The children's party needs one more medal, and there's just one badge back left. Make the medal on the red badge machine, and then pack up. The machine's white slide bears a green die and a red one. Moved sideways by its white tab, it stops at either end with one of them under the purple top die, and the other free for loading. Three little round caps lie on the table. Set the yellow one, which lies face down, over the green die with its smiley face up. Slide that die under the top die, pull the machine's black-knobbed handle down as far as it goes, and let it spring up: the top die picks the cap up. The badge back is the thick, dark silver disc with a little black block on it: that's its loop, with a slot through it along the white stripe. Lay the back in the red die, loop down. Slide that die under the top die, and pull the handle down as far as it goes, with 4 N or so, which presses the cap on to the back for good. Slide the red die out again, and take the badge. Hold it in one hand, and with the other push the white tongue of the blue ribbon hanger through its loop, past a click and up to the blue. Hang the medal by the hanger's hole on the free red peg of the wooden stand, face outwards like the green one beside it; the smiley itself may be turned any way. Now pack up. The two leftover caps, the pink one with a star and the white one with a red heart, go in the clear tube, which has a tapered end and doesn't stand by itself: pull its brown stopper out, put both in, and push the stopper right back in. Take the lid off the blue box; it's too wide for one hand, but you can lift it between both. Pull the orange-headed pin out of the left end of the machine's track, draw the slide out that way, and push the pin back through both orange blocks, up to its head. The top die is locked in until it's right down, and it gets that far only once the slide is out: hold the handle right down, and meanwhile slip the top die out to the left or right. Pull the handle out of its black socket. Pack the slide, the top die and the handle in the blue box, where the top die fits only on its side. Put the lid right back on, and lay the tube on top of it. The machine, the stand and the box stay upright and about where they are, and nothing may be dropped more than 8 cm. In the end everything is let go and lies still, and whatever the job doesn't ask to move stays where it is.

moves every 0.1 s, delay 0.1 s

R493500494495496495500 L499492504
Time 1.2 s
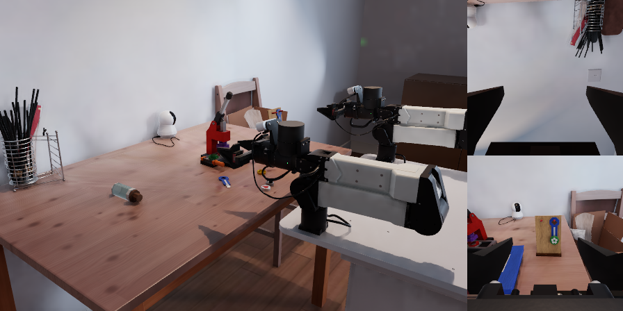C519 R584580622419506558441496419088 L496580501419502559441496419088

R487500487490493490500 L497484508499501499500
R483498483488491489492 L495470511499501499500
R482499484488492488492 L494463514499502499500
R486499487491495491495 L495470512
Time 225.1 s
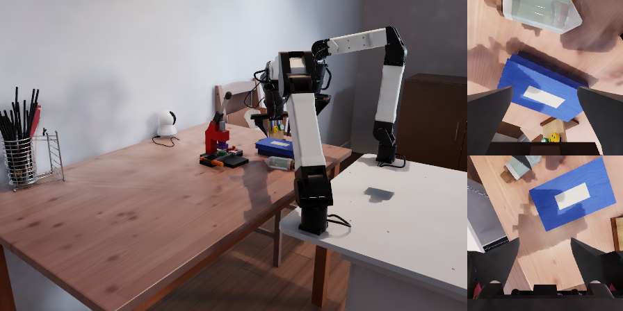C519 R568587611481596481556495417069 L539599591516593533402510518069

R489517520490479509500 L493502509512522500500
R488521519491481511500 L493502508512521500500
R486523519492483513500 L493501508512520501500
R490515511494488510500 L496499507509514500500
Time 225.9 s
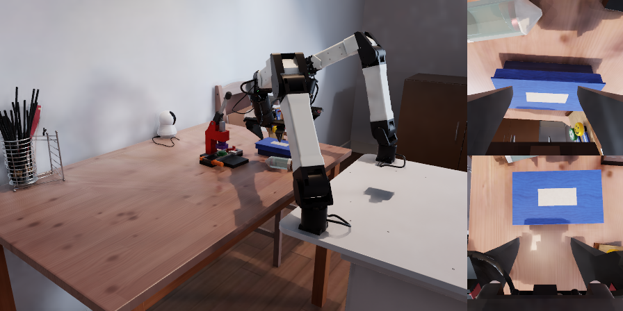C519 R561603625472588461582500442069 L534605593527587541416501554069

R498511497496499502500 L501506504504503499500
R499511496496500501500 L502507504503502498500
R499512496496500500500 L503506505502502498500
R499509496497500501500 L503506504502502498500
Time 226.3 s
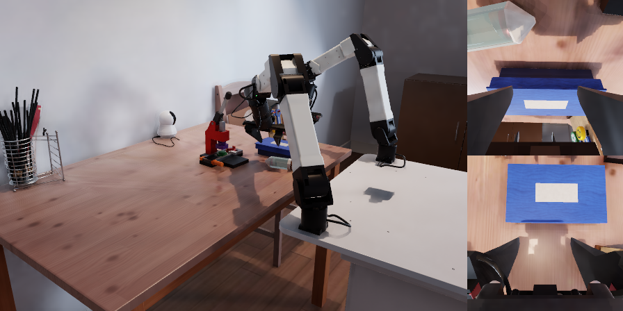C519 R560607625471587461582502443069 L534608594527587541417500555069

R500508495497501500500 L503506503502502498500
R500508495496501500500 L503505504503501498500
R499508495496501500500 L503506504502501498500
R500508495496501500500 L503504504502501498500
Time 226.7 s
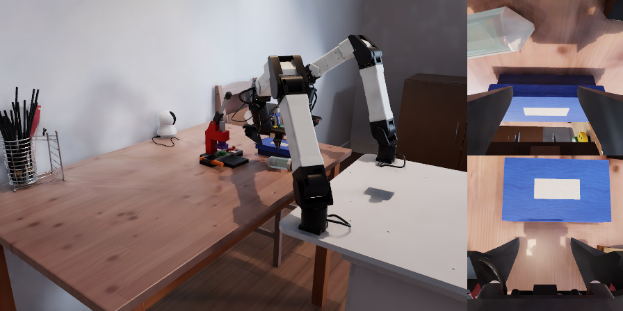C519 R560610625471587461582502443069 L534611594528587541417500555069

R500504495496501500500 L503502503
R500502495496501500500 L503499503502501498500
R500501495496501500500 L503498502
R500501495496501500500 L503498502
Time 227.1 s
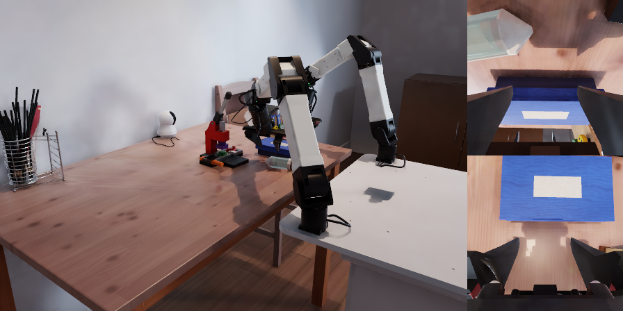C519 R560611625471587461582503443069 L534612594528587542417500555069

R500500495496501499500 L503498502
R500500495496501499500 L502498502
R501500496497500499500
R501500497
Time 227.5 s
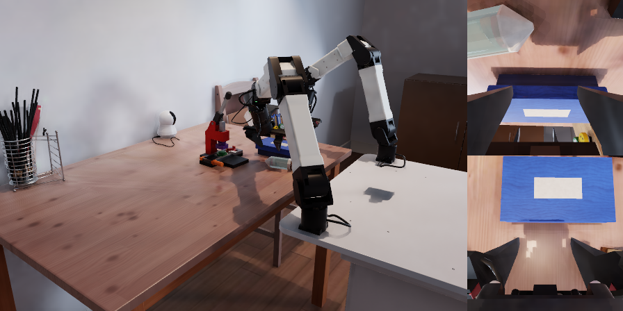C519 R560611624471587460582501443069 L534612595529586542417501556069

hold
hold
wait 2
R498507498 L501507502
R497513496 L502514504
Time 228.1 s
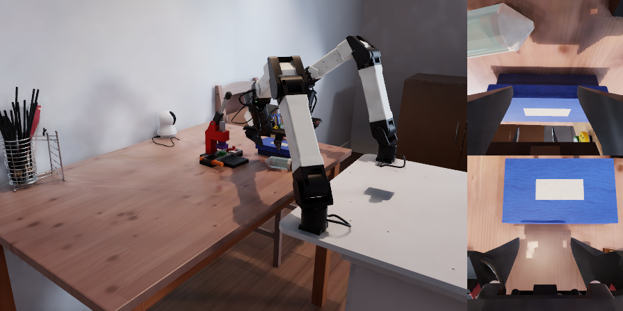C519 R560612624471586458582500443069 L534612595530585543417501556069

R497512497 L503512504
R494505496 L506506506
R493502494 L507501508
R493501492 L506500509
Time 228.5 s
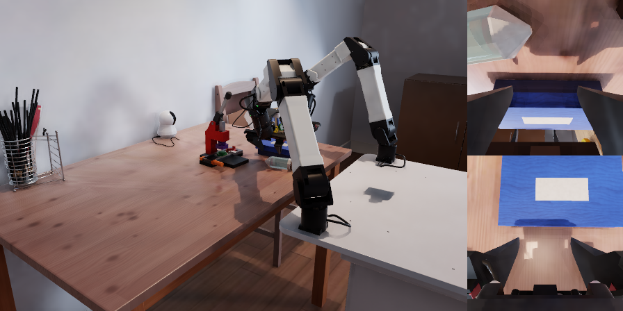C519 R559615622472586458583500444069 L536615596530585543418501557069

R496500495 L504500506
R496499496 L503500504
R496498496 L503500505
R496498497 L502501503
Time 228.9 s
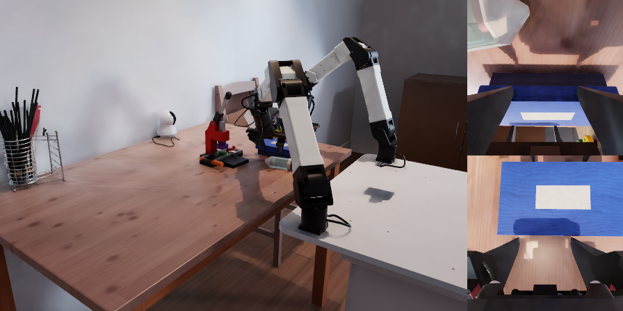C519 R557615619472586458583499444069 L537615599530585543418500557069

R496498497 L503501503
R495498495 L504500505
R496498495 L504499505
R496498496 L504498504
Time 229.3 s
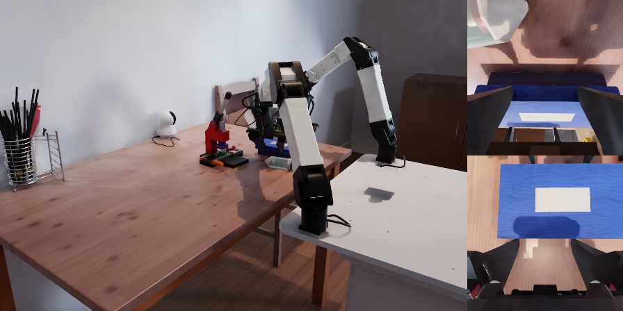C519 R557615619473587460582500443069 L537615600529586541417501556069

R496497496 L504498505
R496497496 L504498505
R496497496 L504498505
R496497496 L504498505
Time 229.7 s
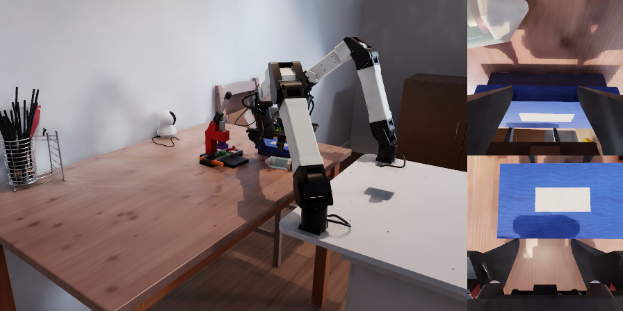C519 R557615619473587460582500443069 L537615600529586541417501556069

R496497496 L504498504
R496498496 L504498504
R496498496498500502500 L504498504
R496498496498500502500 L504498504
R497493496498500502500 L504494504
R497489496498500502500 L504489504
R497484495498500502500 L505485504
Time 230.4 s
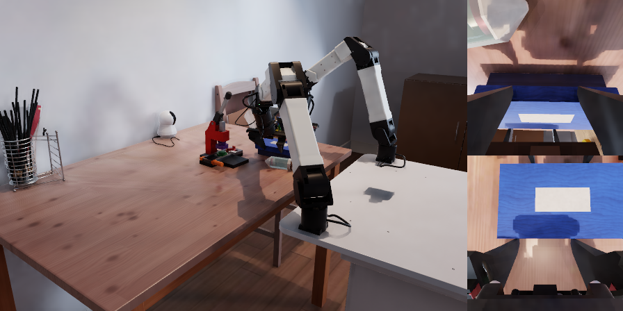C519 R557615619472588460582500443069 L537615600528587541417501556069

R498483495497500502500 L506482503
R498480494497500501500 L506477503502501498500
R498478494497500501500 L506473502502501498500
R494482483497500502500 L502478492503501498500
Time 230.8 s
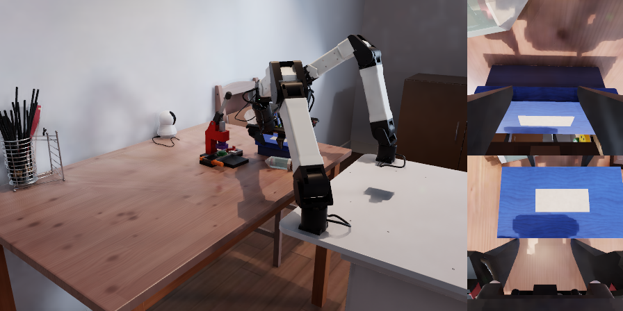C519 R556609619472588461582500443069 L537611600527587541417500555069

R490489473497500502500 L499485481502501498500
R485494465497500502500 L494490474502502498500
R483496463497500502500 L491491472504502498500
R482496461497501502500 L491492471505502497500
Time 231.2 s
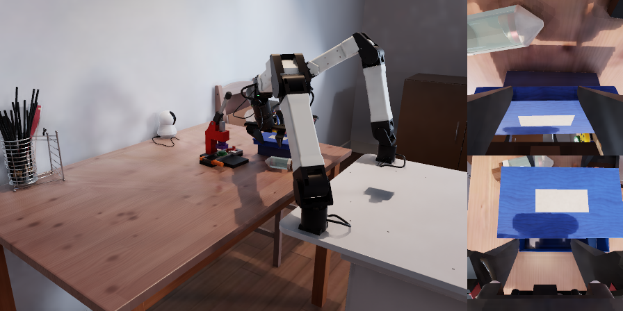C519 R553606608473588460583500444070 L534608589527588539417501555069

R482497462497501502500 L490491472505502498500
R482497462498501502500 L491492472505502498500
R482497462 L491491472505502497500
R482496463 L491491472505502497500
